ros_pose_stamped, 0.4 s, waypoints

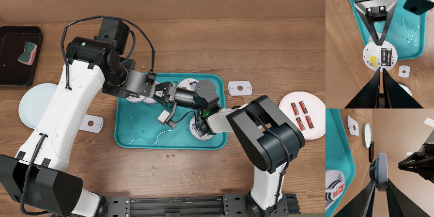R 355 78 146, 28 96 -2, -12 5 99, 23. L 352 137 206, 21 -13 -97, -93 28 -24, 7. Camera 63 35 809, 33 0 -94, -3 -100 -1
right_pose: {position: {x: 0.3548, y: 0.0783, z: 0.1462}, orientation: {x: 0.055, y: 0.711, z: 0.687, w: 0.142}}
right_gripper: {position: 0.0226}
left_pose: {position: {x: 0.3521, y: 0.1370, z: 0.2059}, orientation: {x: -0.590, y: 0.798, z: -0.113, w: 0.046}}
left_gripper: {position: 0.0066}

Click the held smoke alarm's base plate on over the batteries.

right_pose: {position: {x: 0.3549, y: 0.0784, z: 0.1463}, orientation: {x: 0.056, y: 0.711, z: 0.687, w: 0.142}}
right_gripper: {position: 0.0000}
left_pose: {position: {x: 0.3452, y: 0.1669, z: 0.1940}, orientation: {x: -0.716, y: 0.690, z: -0.107, w: 0.029}}
left_gripper: {position: 0.0687}
